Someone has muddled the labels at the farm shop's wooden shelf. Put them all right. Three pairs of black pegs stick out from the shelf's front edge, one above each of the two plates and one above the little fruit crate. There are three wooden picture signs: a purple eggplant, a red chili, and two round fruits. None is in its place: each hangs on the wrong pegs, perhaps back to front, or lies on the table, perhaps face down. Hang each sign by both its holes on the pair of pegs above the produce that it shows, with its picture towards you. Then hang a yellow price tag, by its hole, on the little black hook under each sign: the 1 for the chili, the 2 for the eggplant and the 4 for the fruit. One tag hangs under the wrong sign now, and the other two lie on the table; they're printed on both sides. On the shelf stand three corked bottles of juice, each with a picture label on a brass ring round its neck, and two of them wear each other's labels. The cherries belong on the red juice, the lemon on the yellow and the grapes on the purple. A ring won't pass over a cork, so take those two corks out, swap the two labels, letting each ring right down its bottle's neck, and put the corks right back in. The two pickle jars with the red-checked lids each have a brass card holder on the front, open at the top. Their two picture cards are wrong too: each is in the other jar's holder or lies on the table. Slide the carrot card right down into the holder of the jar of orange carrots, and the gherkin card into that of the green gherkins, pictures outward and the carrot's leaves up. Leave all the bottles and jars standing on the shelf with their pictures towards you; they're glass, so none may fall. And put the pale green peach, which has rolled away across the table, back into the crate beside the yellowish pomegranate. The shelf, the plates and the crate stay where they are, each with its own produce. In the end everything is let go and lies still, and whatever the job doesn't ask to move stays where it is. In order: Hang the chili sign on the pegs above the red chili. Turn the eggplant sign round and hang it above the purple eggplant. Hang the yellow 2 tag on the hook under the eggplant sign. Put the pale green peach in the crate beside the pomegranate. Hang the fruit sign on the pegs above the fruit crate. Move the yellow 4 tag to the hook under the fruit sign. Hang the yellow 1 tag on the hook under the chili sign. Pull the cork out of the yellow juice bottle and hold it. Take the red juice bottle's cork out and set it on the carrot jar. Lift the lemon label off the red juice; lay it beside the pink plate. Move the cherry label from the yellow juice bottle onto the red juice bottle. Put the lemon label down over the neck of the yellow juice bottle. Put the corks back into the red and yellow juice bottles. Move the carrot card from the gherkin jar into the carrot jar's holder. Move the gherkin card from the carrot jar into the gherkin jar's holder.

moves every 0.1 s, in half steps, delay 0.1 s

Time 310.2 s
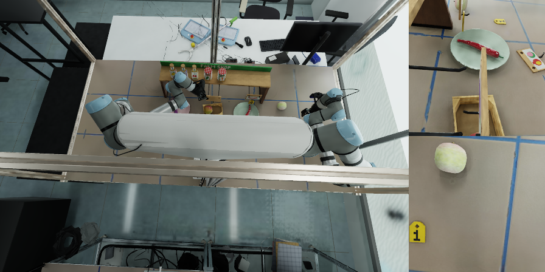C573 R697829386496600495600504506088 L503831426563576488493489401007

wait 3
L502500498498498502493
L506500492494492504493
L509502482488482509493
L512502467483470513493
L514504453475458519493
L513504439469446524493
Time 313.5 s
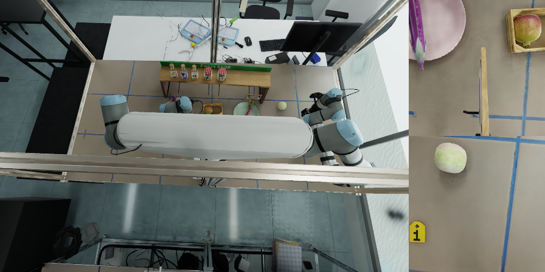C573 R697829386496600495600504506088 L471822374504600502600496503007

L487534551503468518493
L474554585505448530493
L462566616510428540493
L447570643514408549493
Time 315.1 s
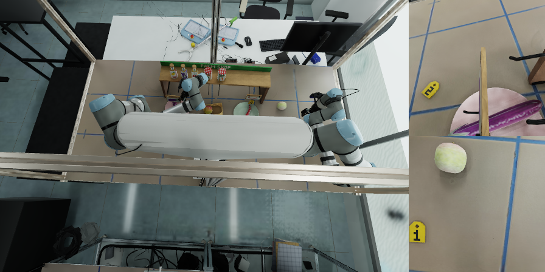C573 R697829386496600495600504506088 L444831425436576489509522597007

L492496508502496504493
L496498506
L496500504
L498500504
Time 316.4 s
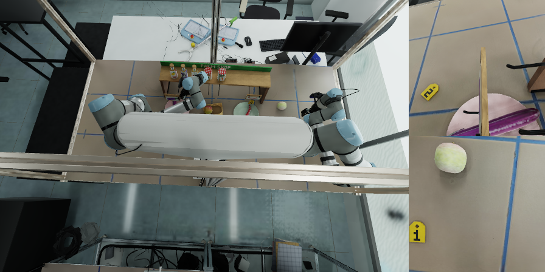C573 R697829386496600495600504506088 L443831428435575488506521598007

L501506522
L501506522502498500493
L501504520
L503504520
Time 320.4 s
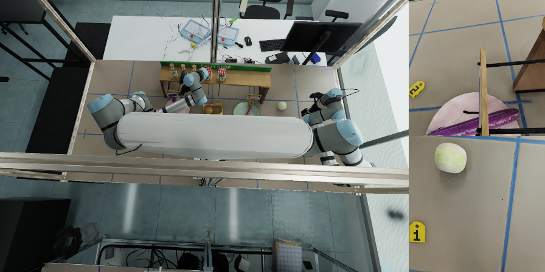C573 R697829386496600495600504506088 L444834438435575490505517598007

L501506516510500498493
L501506518512500497493
L503506520512500497493
L503506520514500499493
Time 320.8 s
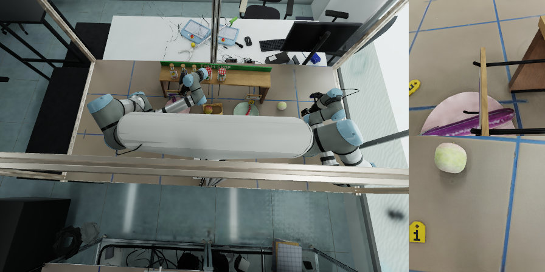C573 R697829386496600495600504506088 L444834440436576493505513599007

L503504520514500499493
L503504516510500500493
L502504510506500500493
L502504504504500500523
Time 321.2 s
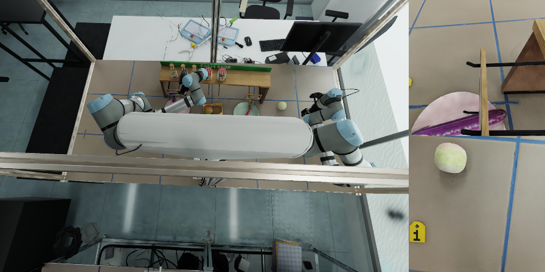C573 R697829386496600495600504506088 L444835442436577497505508600007

L502502500502502500523
L502502500500502500523
L504502498500502500523
L508496498500500500516
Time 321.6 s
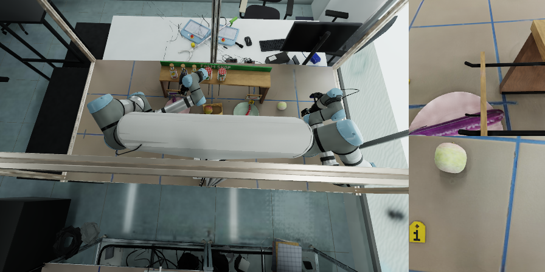C573 R697829386496600495600504506088 L444835442436577498505507600029

L514488499
L518482499
L522476501
L524474501
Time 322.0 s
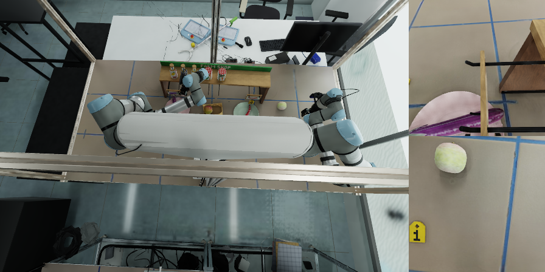C573 R697829386496600495600504506088 L445834442436577498506507600030

L524472501
L522466501
L518460501
L516456503500500500532
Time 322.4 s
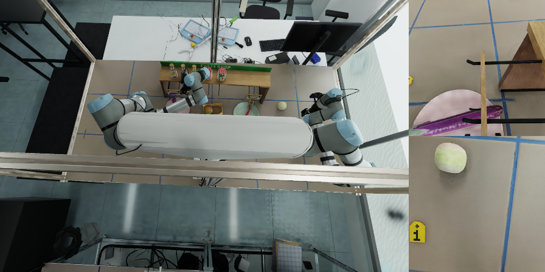C573 R697829386496600495600504506088 L448831442436577498505507600030

L516450503500500498532
L512460503500500498532
L508470504500500498532
L506482502500500500521
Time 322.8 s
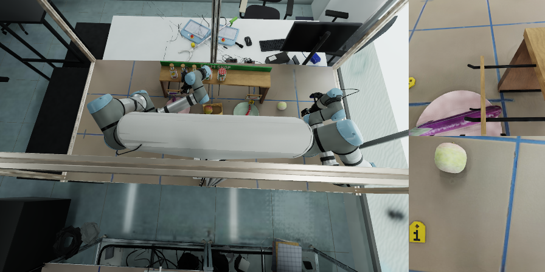C573 R697829386496600495600504506088 L450826442436577498506508600056

L504488502500500500505
L502492502
L502494502
L500494502
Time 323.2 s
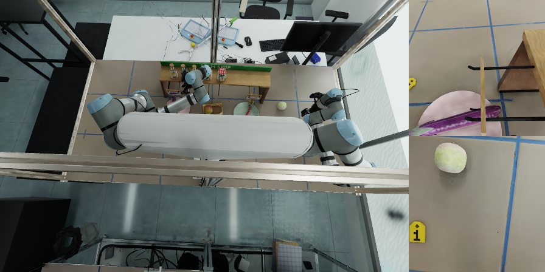C573 R697829386496600495600504506088 L450825442436577498506508600062

L500496502
hold
hold
L498496496
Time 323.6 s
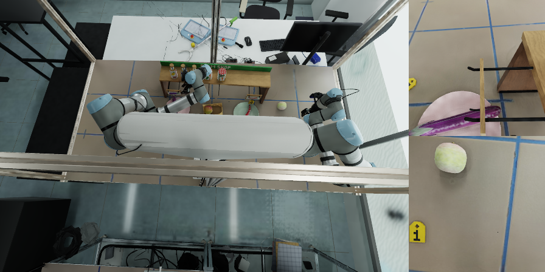C573 R697829386496600495600504506088 L450824442436577498506508600062

L487486489498504494500
L473470473495508488500
L454450456493512482500
L433432435491518476500
L418412414491522472500
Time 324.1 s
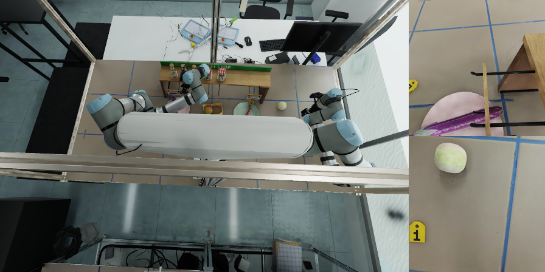C573 R697829386496600495600504506088 L447820439440580499510509599062

L403398397488528469500
L394388379490530466500
L387386369490532466500
L389390365492532466500
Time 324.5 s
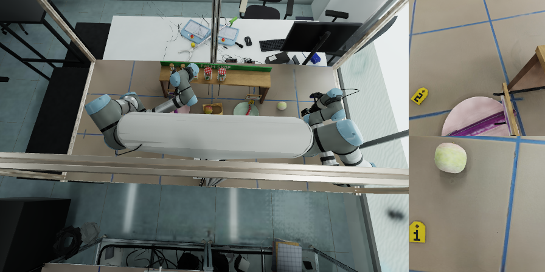C573 R697829386496600495600504506088 L436807427451587502522511597062

L395398369493532470500
L410414384495528474500
L431436409495522482500
L455460440497514488500
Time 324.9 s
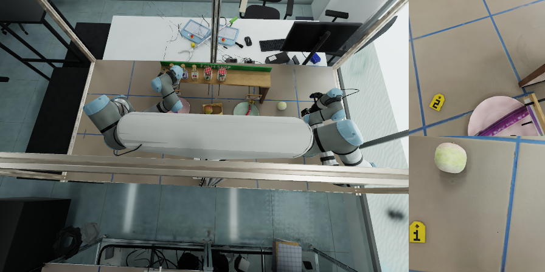C573 R697829386496600495600504506088 L424795412463593505536510593062

L472478463498508494500
L485490481
L492496490
L496500494
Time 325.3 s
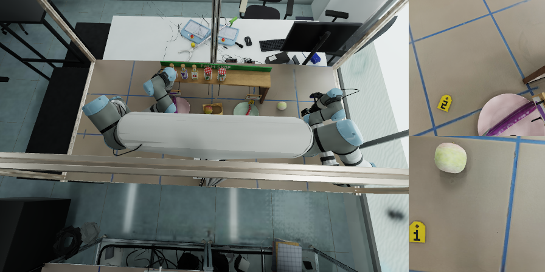C573 R697829386496600495600504506088 L421792408465594505539509592062

L496502496
L498502498
hold
hold
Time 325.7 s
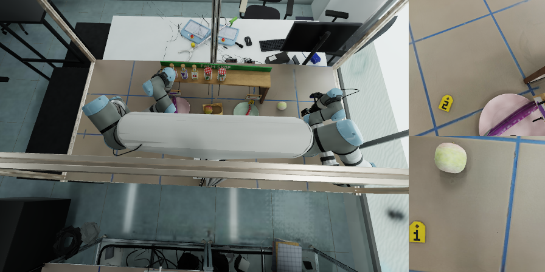C573 R697829386496600495600504506088 L420792408465594505539510591062

L500504500
L504516502500502498500
L506532504
L512556507500506496500
L514580509500508494500
L516602507500510492500
L516624505498512490500
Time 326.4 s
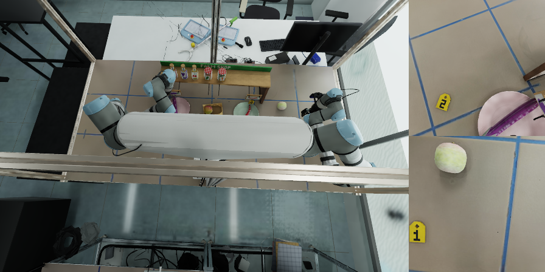C573 R697829386496600495600504506088 L422799409467594506542509590062

L514642499497514488500
L510658492497516486500
L503672482497518484500
L495680470495518484500
